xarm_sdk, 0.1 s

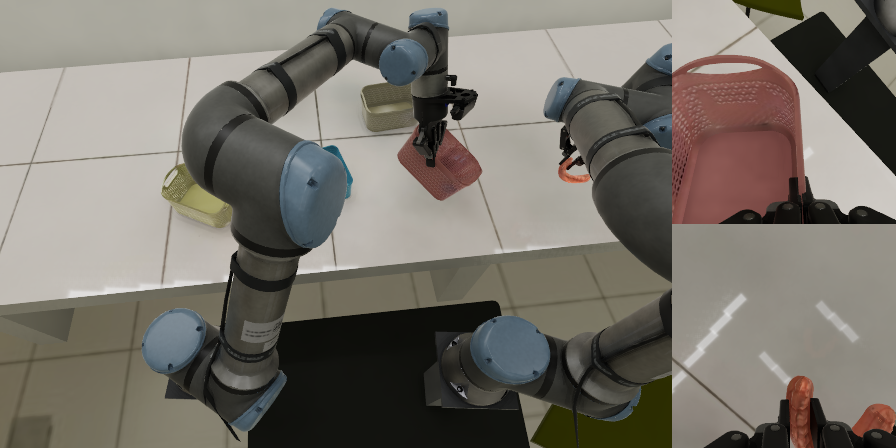R 460 -545 174, 7 9 -99, -66 -74 -12, 17. L 439 -207 195, -39 -16 -91, -79 57 24, 3. Camera -160 -6 940, 49 3 -87, 3 -100 -1
right.set_servo_cartesian([459.9, -545.2, 173.7, -173.1, 0.4, -41.9])
right.set_gripper_position(169)
left.set_servo_cartesian([439.1, -207.1, 194.8, 165.1, -20.3, -120.5])
left.set_gripper_position(32)

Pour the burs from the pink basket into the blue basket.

right.set_servo_cartesian([459.8, -545.3, 173.6, -173.1, 0.4, -41.9])
right.set_gripper_position(0)
left.set_servo_cartesian([429.3, -256.3, 133.4, 180.5, -38.0, -123.6])
left.set_gripper_position(5)
